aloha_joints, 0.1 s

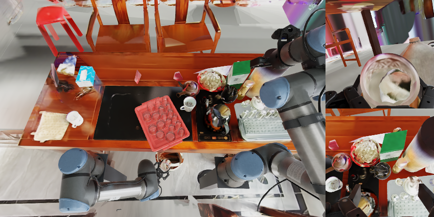R joints -71 -53 -113 -76 82 15, 374 -439 1175, 49 0 -87, 2 -100 0, 87. L joints -169 -226 -54 101 127 14, 113 -35 331, 75 -66 1, -64 -73 -25, 78. Camera -148 -35 1745, 48 3 -88, 3 -100 -2
[-2.943, -3.953, -0.934, 1.764, 2.221, 0.247, 0.89, -1.246, -0.931, -1.967, -1.327, 1.425, 0.257, 0.99]

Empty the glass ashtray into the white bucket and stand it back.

[-2.940, -3.961, -0.931, 1.768, 2.218, 0.248, 0.42, -1.246, -0.931, -1.967, -1.327, 1.425, 0.257, 0.99]
